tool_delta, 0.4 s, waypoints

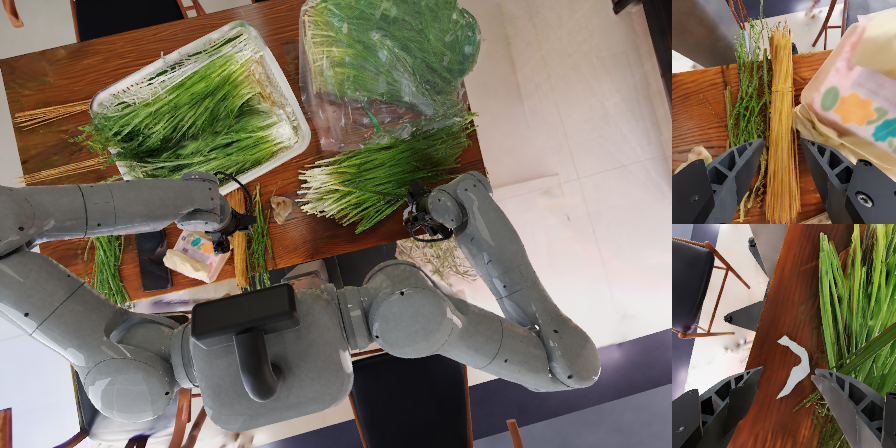R 218 988 50, -12 99 -7, -52 0 85, 62. L -252 979 7, 2 98 -21, -100 0 -8, 42. Camera 1019, 0 100 2, 100 0 0

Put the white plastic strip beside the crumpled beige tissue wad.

R499500503500500500501 L500501505500500500501
